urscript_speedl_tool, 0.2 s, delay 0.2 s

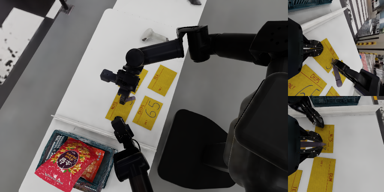R -107 997 266, -15 98 -14, 35 18 92, 20. L -143 1023 158, -35 69 63, 87 0 49, 0. Camera 1044, 0 96 27, 100 0 0

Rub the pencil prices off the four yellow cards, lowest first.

speedl(in_tool([-0.032, 0.012, -0.005, -0.01, 0.00, 0.00]), a=5) # right
rq_move(255) # right
speedl(in_tool([0.000, 0.000, 0.000, 0.00, 0.00, 0.00]), a=5) # left
rq_move(255) # left
